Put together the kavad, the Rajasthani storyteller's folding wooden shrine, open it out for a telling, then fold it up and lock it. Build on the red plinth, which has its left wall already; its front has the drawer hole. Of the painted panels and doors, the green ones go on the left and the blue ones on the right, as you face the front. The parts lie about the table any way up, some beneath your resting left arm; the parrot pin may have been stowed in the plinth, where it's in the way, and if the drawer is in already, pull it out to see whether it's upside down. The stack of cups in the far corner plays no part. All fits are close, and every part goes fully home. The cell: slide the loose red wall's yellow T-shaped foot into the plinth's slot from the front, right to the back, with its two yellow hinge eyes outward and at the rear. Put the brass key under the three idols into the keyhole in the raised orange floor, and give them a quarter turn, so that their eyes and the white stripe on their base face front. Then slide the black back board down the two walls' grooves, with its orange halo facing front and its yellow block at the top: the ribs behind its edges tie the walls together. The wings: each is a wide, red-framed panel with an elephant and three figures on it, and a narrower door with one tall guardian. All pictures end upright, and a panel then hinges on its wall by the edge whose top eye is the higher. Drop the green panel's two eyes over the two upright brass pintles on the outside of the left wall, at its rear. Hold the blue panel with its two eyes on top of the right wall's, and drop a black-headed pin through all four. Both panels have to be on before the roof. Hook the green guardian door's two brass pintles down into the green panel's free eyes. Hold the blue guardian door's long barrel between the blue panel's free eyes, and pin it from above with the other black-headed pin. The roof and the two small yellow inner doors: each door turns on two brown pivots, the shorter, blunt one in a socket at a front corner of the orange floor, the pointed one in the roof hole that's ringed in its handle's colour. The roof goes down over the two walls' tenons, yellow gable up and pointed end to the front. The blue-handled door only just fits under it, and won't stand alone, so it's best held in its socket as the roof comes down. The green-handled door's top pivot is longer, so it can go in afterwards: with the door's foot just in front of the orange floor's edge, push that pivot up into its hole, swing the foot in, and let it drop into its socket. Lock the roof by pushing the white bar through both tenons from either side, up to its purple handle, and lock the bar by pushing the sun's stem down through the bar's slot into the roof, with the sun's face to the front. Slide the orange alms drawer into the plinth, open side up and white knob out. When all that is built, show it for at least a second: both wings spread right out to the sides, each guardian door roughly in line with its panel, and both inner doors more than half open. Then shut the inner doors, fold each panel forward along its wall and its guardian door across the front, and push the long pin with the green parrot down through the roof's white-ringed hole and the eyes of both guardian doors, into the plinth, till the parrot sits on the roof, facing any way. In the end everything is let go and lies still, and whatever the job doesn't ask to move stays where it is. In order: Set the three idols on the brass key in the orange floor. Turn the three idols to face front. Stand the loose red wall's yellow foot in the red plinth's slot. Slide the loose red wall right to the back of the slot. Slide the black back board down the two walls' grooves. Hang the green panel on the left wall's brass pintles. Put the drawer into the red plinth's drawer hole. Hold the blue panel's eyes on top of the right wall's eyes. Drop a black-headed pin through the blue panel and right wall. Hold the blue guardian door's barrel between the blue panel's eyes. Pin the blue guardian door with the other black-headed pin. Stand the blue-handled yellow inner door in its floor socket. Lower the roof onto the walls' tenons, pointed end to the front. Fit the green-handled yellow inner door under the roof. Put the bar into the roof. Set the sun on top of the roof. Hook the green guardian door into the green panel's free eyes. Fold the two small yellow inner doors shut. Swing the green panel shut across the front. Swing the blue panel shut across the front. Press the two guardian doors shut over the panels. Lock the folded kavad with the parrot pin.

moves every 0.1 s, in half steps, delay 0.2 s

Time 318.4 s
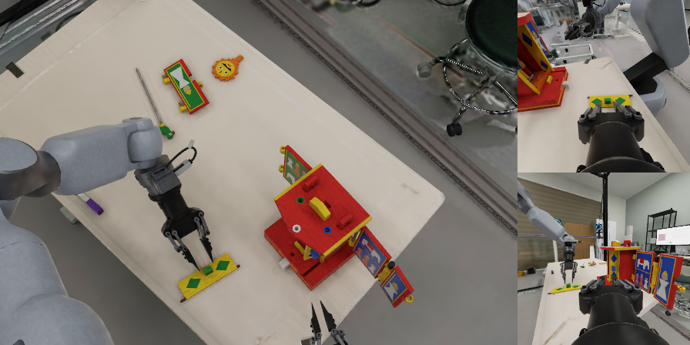C566 R528807323476509597597499525016e543771165 L473832347540567438416499446032e403719344

L504504494e500514496
L503502497e500512496
L504500500499502498473
L503500501499502498473
L503498503500500500482
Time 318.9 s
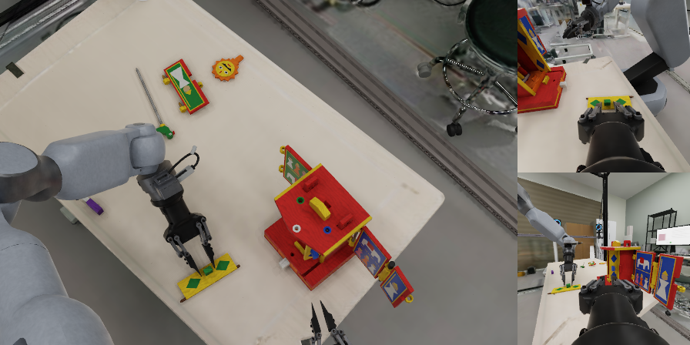C566 R528807323476509597597499525016e543771165 L474833346539567437415499447023e403720343

L503498503500498500489
L503498503500500500489
L503498503499500498489
L503498503
L503498503
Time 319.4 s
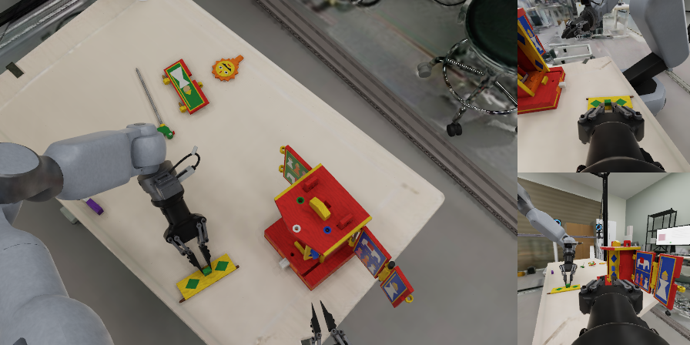C566 R528807323476509597597499525016e543771165 L474833346539567437415499447017e403721343

L503498503
L503498503
hold
L504498500
L504498500
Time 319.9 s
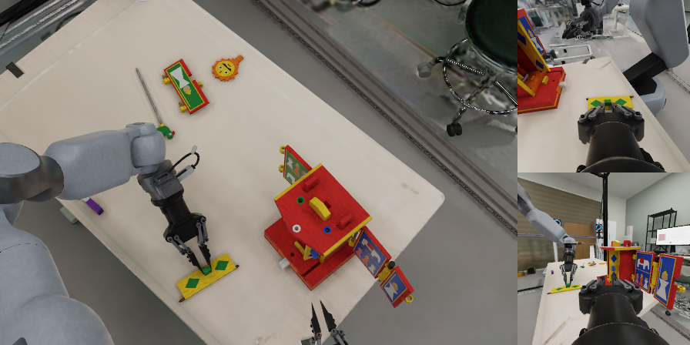C566 R528807323476509597597498525016e543771165 L474833346539567437415499447017e403720343

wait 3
L503486501
L503474501
L501468502499498498490
L500470500497494497490
L502480499492486492490
L503490501489480490490
L502500499481470487490
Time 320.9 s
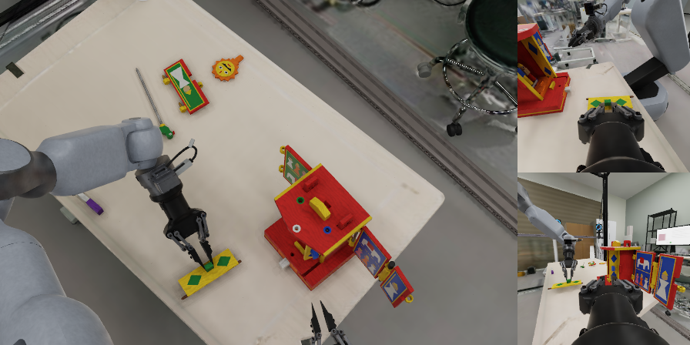C566 R528807323476509597597498525016e543771165 L476826346545563437418501442017e400718342

L504504498477462484490
L500510491473458484490
L500508485470456483490e464554448
L502504484469452483490
L502500484467450484490
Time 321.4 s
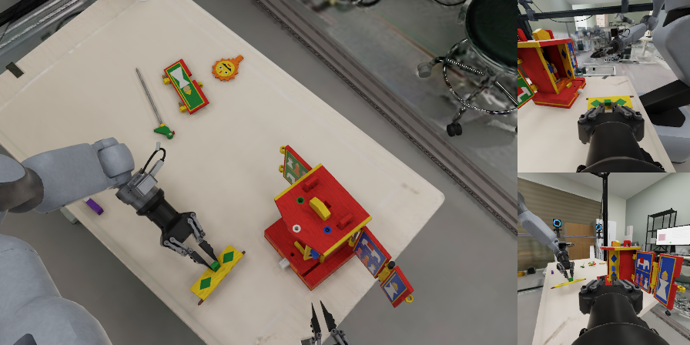C566 R528807323476509597597498525016e543771165 L480825345574540446442497418017e396723337

L503498477463452486490
L506494469461454487490
L505490467457454491490
L506484464453456492490e455512439
L510478463448458492490e454508435
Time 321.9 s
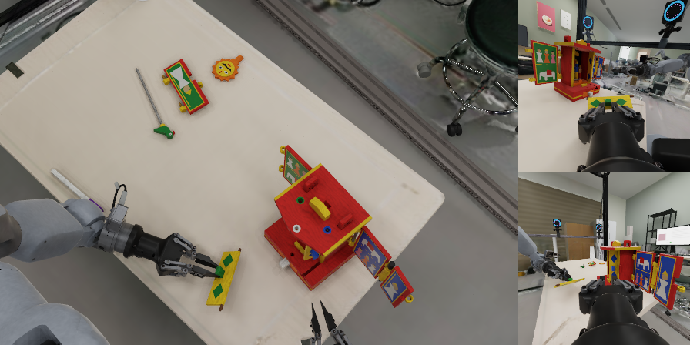C566 R528807323476509597597498525016e543771165 L483822341596515477482472406017e387730325

L513470475446456491490
L515466480440464494490
L520464480437468495490
L527462497433472497490e475468487
L530462504429476497490e481466497
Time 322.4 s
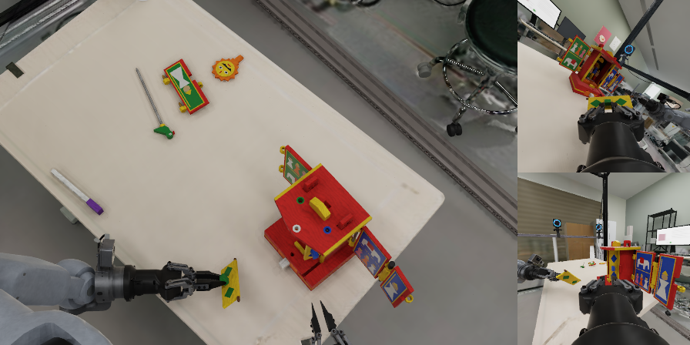C566 R528807323476509597597498525016e543771165 L486815337599507509511428431017e379727316

L536460528428478495490
L541464534428484495490
L543470542437488497490
L542478545446492498490
L540486541463496497490
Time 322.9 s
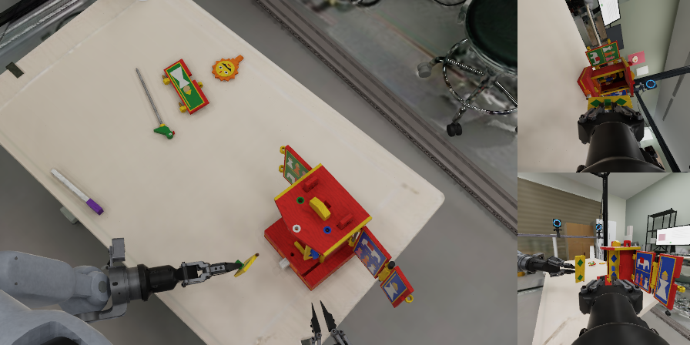C566 R528807323476509597597498525016e543771165 L495808345596516521518402492017e377720318

L538492540477500497490
L527502532489500500490
L520504526
L509504511
L502502504
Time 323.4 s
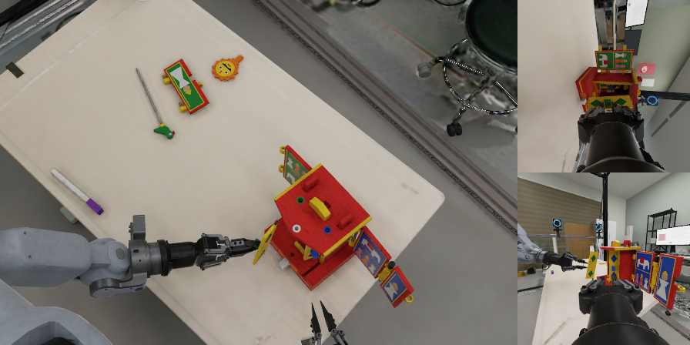C566 R528807323476509597597498525016e543771165 L503807354596519519516402512017e379720322

L497504499
L499504498
L499504498
L499502498
L497502497
L497502497
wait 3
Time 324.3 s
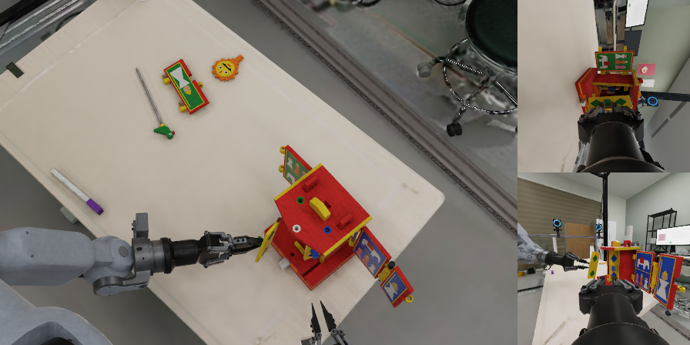C566 R528807323476509597597498525016e543771165 L503807354596519519517402512017e380722321

L512502508
L523502518
L528500525501502497490
L528502525
L528504525
L528502525
L518502516
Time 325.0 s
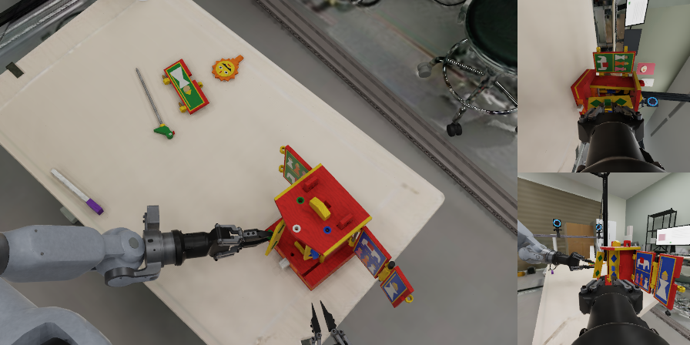C566 R528807323476509597597498525016e543771165 L510807359597518518516402512017e382726321

L509502509
L506502504
L507502506
L508502508
L507500506501502497490
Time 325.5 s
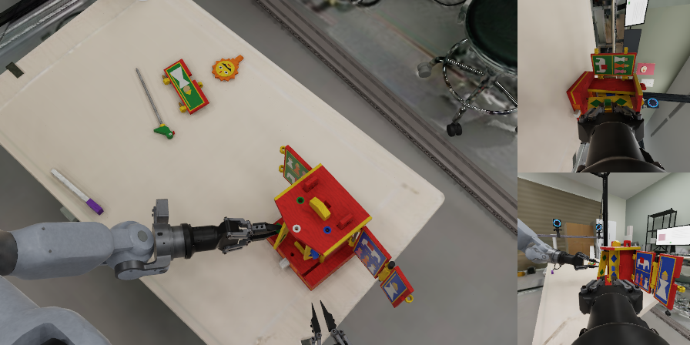C566 R528807323476509597597498525016e543771165 L513807361597518518516402512017e383729321

L504496505504502494490
L503496507506500493490
L504496505506500493490
L504496505506500493490
L504496505506500493490
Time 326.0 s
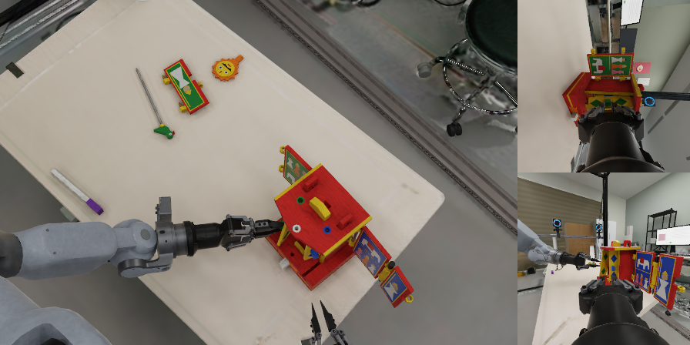C566 R528807323476509597597498525016e543771165 L515805363598512518511401509017e385732320

L504496505506500493490
L504494505506500493490
L506498504506500493490
L507502506508500492490
L507506506508500492490
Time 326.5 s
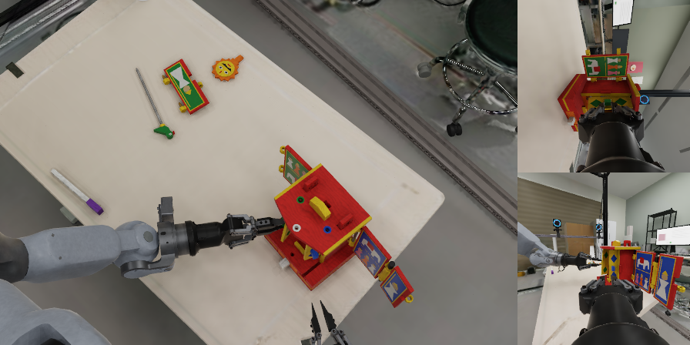C566 R528807323476509597597498525016e543771165 L516804364598505518505400503017e386736319

L507506506507500490490
L503504503
L501504502
hold
hold
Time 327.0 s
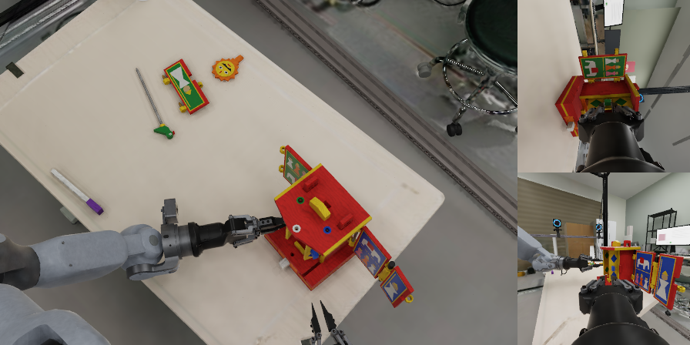C566 R528807323476509597597498525016e543771165 L517805364598499519499400499017e389741317

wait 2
L500502500
L500504500
L498506501
L497506499
L498504501
L499504503
L501504502
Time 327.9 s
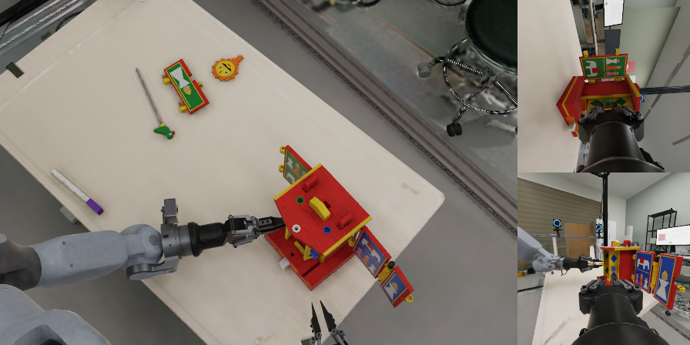C566 R528807323476509597597498525016e543771165 L517805364598499518499400499017e389742317

L504504500
L501504497
L500504496
L499504498
L497504499
L499506498
L500508500
L500506500
L500506500
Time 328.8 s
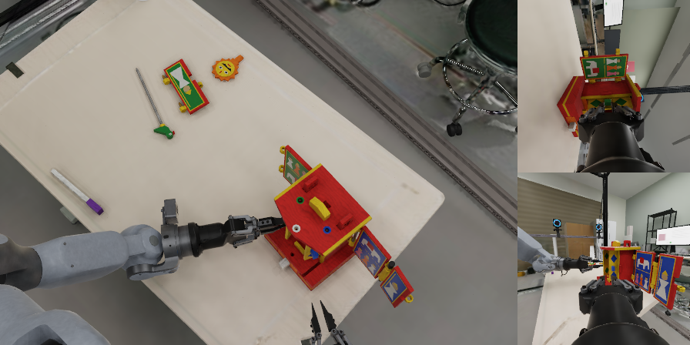C566 R528807323476509597597498525016e543771165 L517806365598498518498400499017e390742317

L500506500
L500506500
L500506500
L500506500
L500506500
L500506500
L500506500
L500506500
L500506500
L500506500
L500506500
L499506498499502503490
L497504499
L498504501
L500504504
L503502501
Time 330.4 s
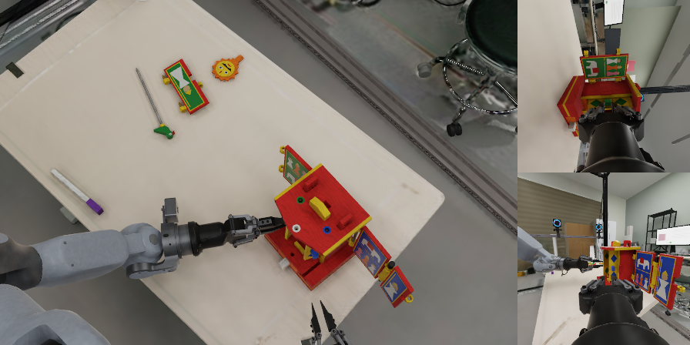C566 R528807323476509597597498525016e543771165 L517806365598499517499400499017e390742317

L504502500
L503502497
L500504496
L498504496
L496504500
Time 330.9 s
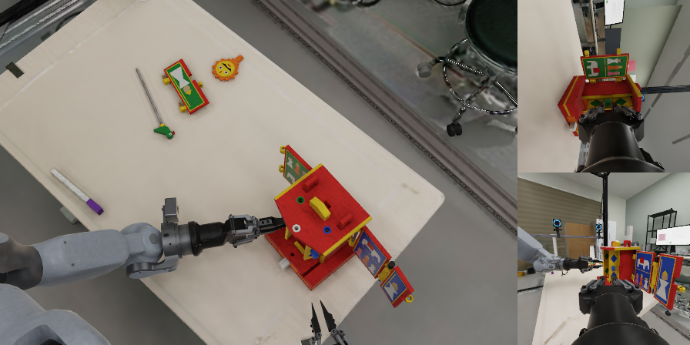C566 R528807323476509597597498525016e543771165 L517806365598499517499400499017e390742317

L497506499
L500506500
L502506499
L502506499
L502506499
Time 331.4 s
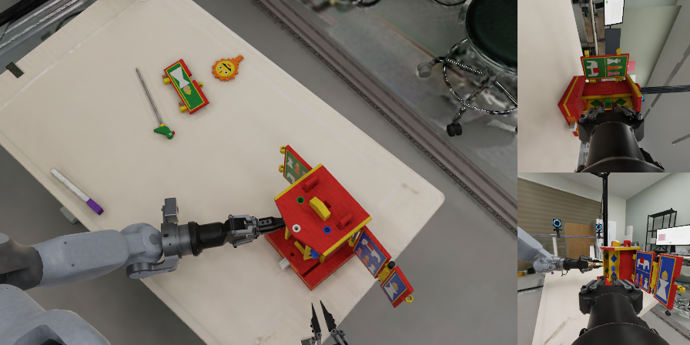C566 R528807323476509597597498525016e543771165 L517806365598498517499400499017e390742317

L500506500
L500506500
L500506500
L502506499
L502506499
L500506500
L500506500
L500506500
L500506500
L500506500
L502506499501502502514
L500506500501502502506
L499506498
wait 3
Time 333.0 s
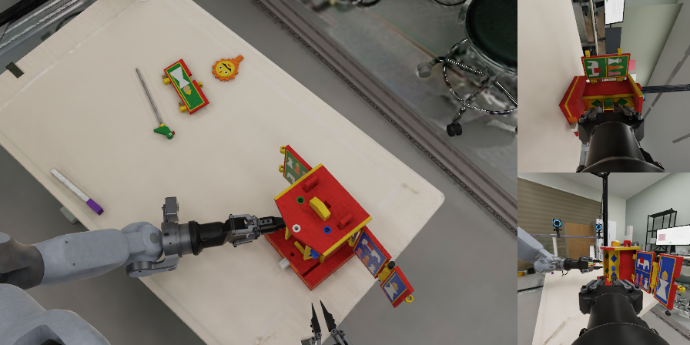C566 R528807323476509597597498525016e543771165 L517807365599499517499400499024e390742317

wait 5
L486502498
L472502495
L464502498497498503500
L464504503496496506500
L479500518492494512500
L491504530487490519500
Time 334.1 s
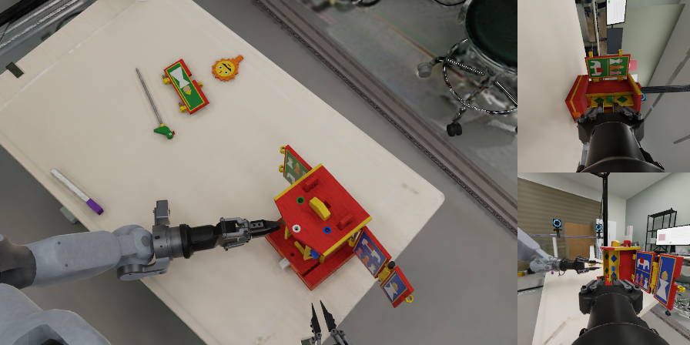C566 R528807323476509597597498525016e543771165 L511808363598502517502400500023e387738318

L498502540480484524500
L498508545476480530500
L494508546473474534500
L492506547472468535500
L485506535473464532500
